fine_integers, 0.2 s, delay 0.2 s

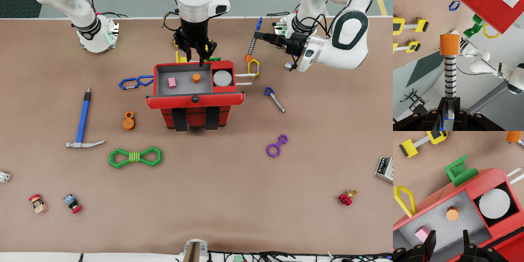R 385 11 392, 10 0 -99, 44 90 5, 43. L 231 242 332, -42 -90 -14, 54 -38 75, 16. Camera 863 31 1039, -33 -2 -94, -1 100 -2
38502,1073,39187,6891,29607,363,4252,23122,24183,33218,17751,2407,-8416,1610

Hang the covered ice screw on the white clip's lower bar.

38876,1413,36567,5675,30957,-34,4274,29983,26929,24379,14657,9120,-10771,40
